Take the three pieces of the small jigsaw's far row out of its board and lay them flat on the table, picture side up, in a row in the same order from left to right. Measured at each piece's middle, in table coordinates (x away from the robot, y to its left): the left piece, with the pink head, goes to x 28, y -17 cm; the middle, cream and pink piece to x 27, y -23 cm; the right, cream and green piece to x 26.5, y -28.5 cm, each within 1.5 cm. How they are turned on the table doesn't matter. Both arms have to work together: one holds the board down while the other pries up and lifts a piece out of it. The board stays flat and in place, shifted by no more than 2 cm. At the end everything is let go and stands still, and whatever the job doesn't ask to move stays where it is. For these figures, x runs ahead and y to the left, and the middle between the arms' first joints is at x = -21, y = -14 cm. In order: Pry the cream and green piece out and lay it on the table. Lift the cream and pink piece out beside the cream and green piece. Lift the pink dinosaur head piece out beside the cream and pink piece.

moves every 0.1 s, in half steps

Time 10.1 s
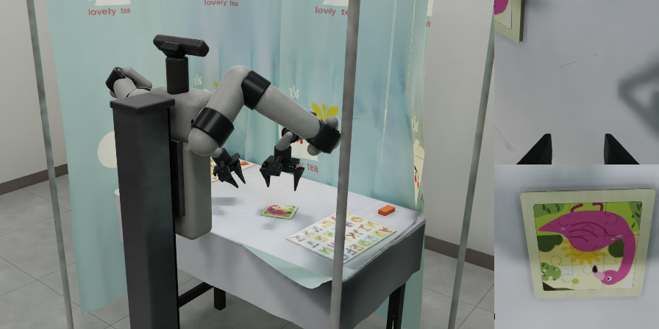C519 R528679693500600500406500533089e550609616 L494687721554584506416553504027e395595721

L443504579510484508500e450500479
L444504569506484507500e453504478
L447504555504486506500e455508477
L453504544503486503500e456516475
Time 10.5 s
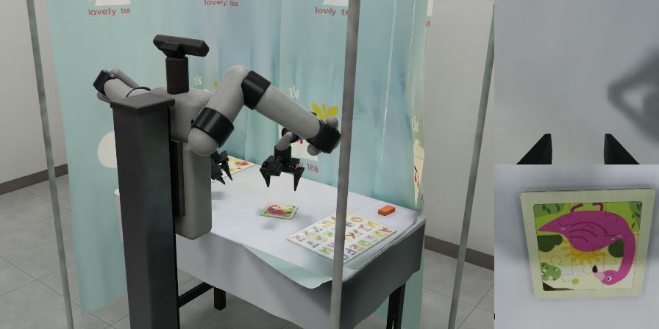C519 R528679693500600500406500533089e550609616 L483689732549586515413549498027e386596718

L463504529499488502500e459524474
L479504511497492501500e465528474
L493504497496496499500e472534477
L503506482495498496500e477540476
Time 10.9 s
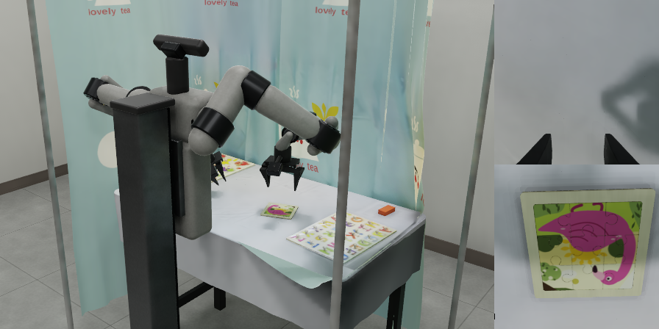C519 R528679693500600500406500533089e550609616 L477691734546587516413548490027e379602712

L515506465493502495500e482544478
L535494458492506493500e492546482
L550486453495510492500e501546485
L554490437493512491500e507548488
